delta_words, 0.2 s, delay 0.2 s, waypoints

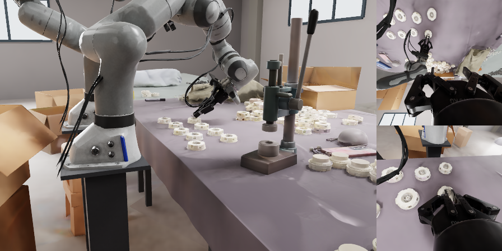R 38 297 1491, -76 65 3, -8 -13 99, 16. L -78 -82 1580, 48 86 17, -33 0 94, 88. Camera 335, 0 23 97, 100 0 0

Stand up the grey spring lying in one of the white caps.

R right 1 down 4 tipnear 5 cw 13 tipleft 11 close 16
